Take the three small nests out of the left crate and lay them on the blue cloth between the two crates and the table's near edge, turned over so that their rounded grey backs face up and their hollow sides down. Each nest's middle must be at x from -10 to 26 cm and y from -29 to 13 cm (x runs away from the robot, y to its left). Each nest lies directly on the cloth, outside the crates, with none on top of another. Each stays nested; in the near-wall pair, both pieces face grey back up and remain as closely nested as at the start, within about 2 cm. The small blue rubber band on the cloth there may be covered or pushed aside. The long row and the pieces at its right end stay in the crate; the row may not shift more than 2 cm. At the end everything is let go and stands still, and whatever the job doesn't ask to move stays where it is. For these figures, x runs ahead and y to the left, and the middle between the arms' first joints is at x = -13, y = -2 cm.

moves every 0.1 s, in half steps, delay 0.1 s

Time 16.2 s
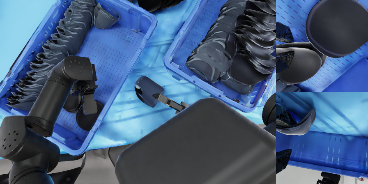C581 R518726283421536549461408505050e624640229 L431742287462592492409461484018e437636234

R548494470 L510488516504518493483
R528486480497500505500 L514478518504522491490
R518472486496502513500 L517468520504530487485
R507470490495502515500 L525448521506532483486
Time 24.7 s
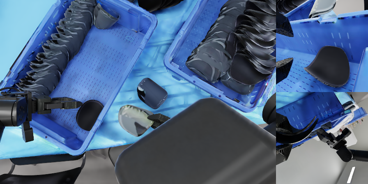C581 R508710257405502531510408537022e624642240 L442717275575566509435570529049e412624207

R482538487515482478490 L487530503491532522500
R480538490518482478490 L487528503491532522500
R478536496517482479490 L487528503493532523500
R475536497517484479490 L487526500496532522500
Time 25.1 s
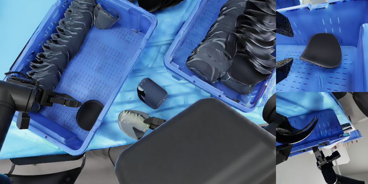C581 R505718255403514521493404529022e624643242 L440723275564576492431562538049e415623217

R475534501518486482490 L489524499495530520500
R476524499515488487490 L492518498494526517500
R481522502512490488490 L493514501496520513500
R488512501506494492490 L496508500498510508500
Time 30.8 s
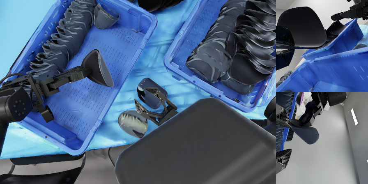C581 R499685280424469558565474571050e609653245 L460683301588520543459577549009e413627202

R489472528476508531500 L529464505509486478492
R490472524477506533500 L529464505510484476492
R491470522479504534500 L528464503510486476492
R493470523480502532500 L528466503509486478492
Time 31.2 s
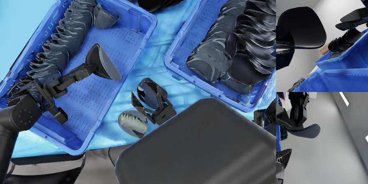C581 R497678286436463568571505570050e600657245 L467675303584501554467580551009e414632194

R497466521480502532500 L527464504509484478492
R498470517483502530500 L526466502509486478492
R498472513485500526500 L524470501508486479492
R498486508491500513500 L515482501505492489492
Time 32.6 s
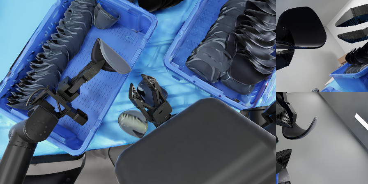C581 R497672290446460573567531567050e593660246 L473667304577483562474581553009e418636188

hold
R488490514
R476480531503502499500
R470472539505502498500
R472474539505502498500
R479478530503502499491
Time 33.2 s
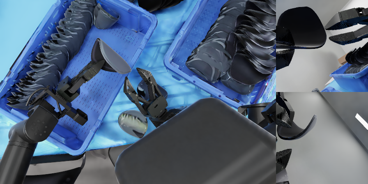C581 R492668296446459574569529567050e593660249 L473667304577483562474581553009e418636188

R486484520502500501491
R494492508502500501460
R498498504501500498460
R502500501500500500467
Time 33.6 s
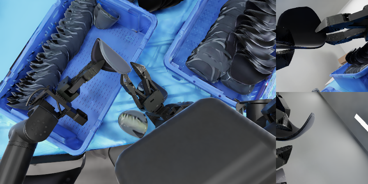C581 R490666299446459573569528567025e592660251 L473667304577483562474581553009e418636188

R502500501500500500485
R503502499500500500493
R500500500500500500493
R500500500500500500493
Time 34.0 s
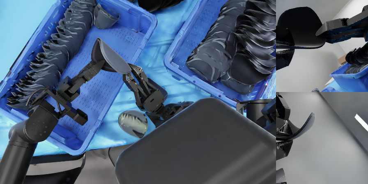C581 R490666299446459573569528567008e592660251 L473667304577483562474581553009e418636188

L497500501500500500538
L496500498500500500538
L480506486500500500532
L465508472498500499515
R506504496501500498494e508498511 L456512467497498501505
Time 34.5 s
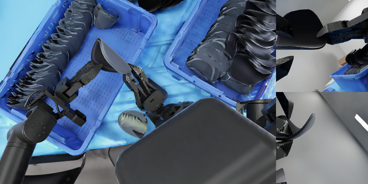C581 R490666299446459573569528567007e592660251 L470667302577482562475580554042e417635187

R511506492502500496494e513496509 L458510468
R522514478505498489494 L474504480
R537524467505500485494 L487500491
R551536460505500480494 L497496496
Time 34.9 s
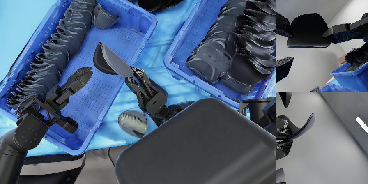C581 R493669295443460572570522568007e597659251 L463667297576483563474581553045e415633183

R554536458506500479494 L500496496
R553536459506500479494 L500496496
R553536459506500479494 L497496496
R553536459507500477494 L499496497
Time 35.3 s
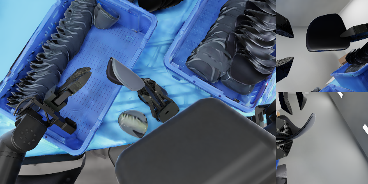C581 R503675287437465569572508569007e606655248 L463666296576483562474581553045e415632183

R556536459507500477494 L499496497
R540524473505500485494
R538526472505500485494e529482477 L498498499
R545530467508502479494e534476472 L498496499
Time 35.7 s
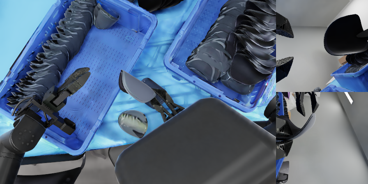C581 R511680281433469568572497569007e613651245 L462665296576483562474581553045e414631182

R556540459509502473494 L499496497
R537522474505500485494
R537522476505500485494 L498498499
R546528469509502478494 L496496498
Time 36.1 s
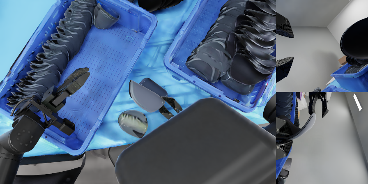C581 R519686275430475566571484569007e619647241 L462664295576483562474581553045e414631182

R552534463508502475494 L496496498
R552534463508500475494 L499494497
R553536464510500471494 L499494497
R545530471510502476494e526472475 L498496499
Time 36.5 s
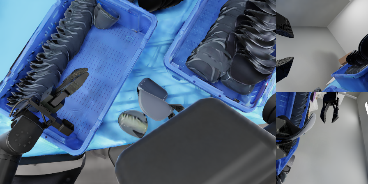C581 R528693268426483565567467566007e625642239 L461663295576483562474581553045e413630181

R545530471510502476494e523470471 L498496499
R553538470511502470494 L497494496
R542528474507500477494 L496494498
R540526477510500476494 L498494499
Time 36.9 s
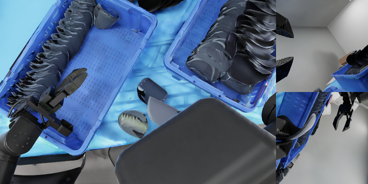C581 R537700263424492565559450563007e629636235 L461662294576483562474581553045e413629180

R547534477515500470494 L499492497
R554538473515500465494 L497492496
R551540474516500463494e516468468 L495492497
R545538477516500463494e511472465 L495494497
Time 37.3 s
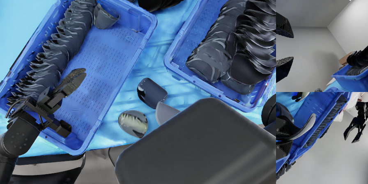C581 R546707258423502564546432557007e632632232 L460661294576483562475581553045e412628180

R542538483515500465494 L496492498
R536536486517498466494 L497492496
R531536491519498467494 L497490496
R525534495519498467494 L496492498
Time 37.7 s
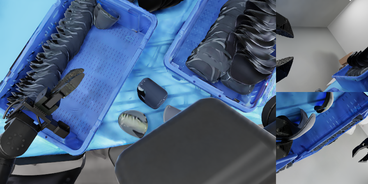C581 R554716255425514564523414546007e634628227 L459659293576483562475581553045e412627179

R523536498519498467494 L496492498
R519534503521496470494 L496492498
R515536505522494469494 L496492496
R508534511520494472494 L497492496
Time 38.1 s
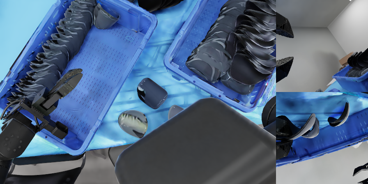C581 R558723255427521565503406534007e632628223 L458657293576483562475581553045e411625178

R502526514520496478494 L496494498
R500522513518496482494 L498496499
R499518511513496487494 L498496499
R497514510512498490494 L501496498
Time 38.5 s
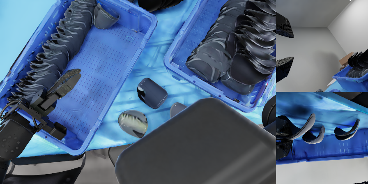C581 R559728258428524565486403520007e629630221 L458656292576483562474581553045e411624177

R498512508511498492494 L500496500
R496512507511496492494 L498498499
R498512508510496489494 L498498499
R496510507508498493494
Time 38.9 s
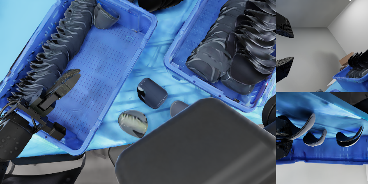C581 R558731259428524565480403514007e628632221 L457655292576483562474581553045e411624177

R496504503
hold
hold
hold
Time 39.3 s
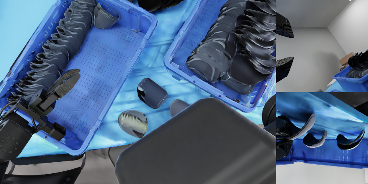C581 R558732260428524565478403511007e626634220 L457655292576483562474581553045e411624177

hold
R500500500500500500540
R500500500500500500540
R500500500500500500538
R500500500500500500519
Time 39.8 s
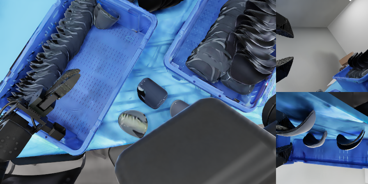C581 R558732260428524565478403511037e626634220 L457655292576483562474581553045e411624177

R500500500500500500508
hold
hold
hold
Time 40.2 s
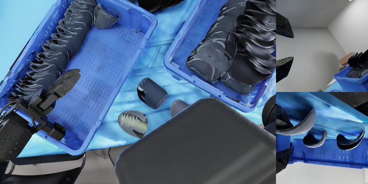C581 R558732260428524565478403511049e627633220 L457655292576483562474581553045e411624177

hold
R501500498
R503500499
R512498488
R523496480
R541496462
R553492452
R540498464
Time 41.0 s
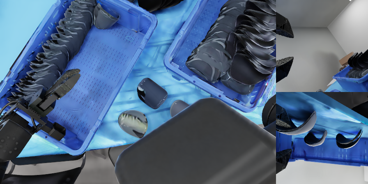C581 R563730255428522565479403510050e627632219 L457655292576483562474581553045e411624177

R537476469
R540450468
R537436469
R524432478
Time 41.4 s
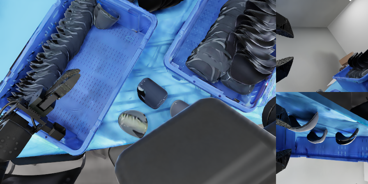C581 R570722248428523565479403510050e631625217 L457655292576483562474581553045e411624177

R512456488
R508486493
R504500500
hold
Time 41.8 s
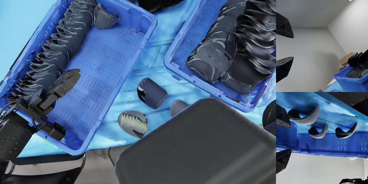C581 R572716247428523565478403511050e635619217 L457655292576483562474581553045e411624177

hold
hold
hold
hold
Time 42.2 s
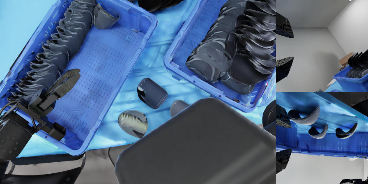C581 R572716247428524565478403511050e635619217 L457655292576483562474581553045e411624177

hold
hold
hold
hold
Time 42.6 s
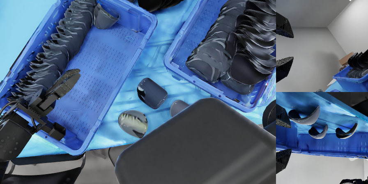C581 R572716247428524565478403511050e635618217 L457655292576483562474581553045e411624177

hold
hold
hold
hold
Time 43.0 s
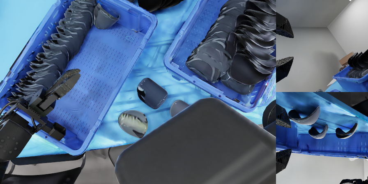C581 R572716247428524565478403511050e635618217 L457655292576483562474581553045e411624177

done
